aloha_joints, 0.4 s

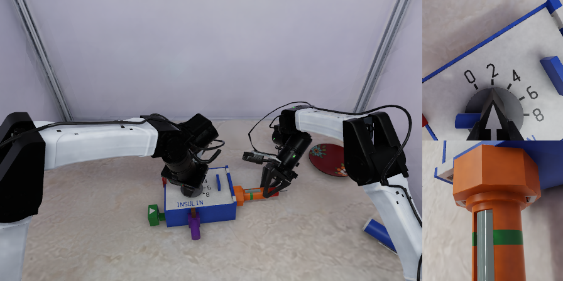R joints 20 146 121 -91 -46 -74, 331 -140 56, -54 56 -62, 79 9 -60, 32. L joints -51 116 94 -48 -12 -25, 326 65 105, 37 -12 -92, -39 -92 -3, 20. Camera -169 10 665, 77 0 -64, 0 -100 0
[-0.887, 2.023, 1.633, -0.842, -0.217, -0.443, 0.21, 0.345, 2.545, 2.108, -1.581, -0.799, -1.286, 0.33]

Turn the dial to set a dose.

[-0.823, 1.970, 1.555, -0.771, -0.065, 0.016, 0.17, 0.345, 2.545, 2.109, -1.581, -0.799, -1.286, 0.00]
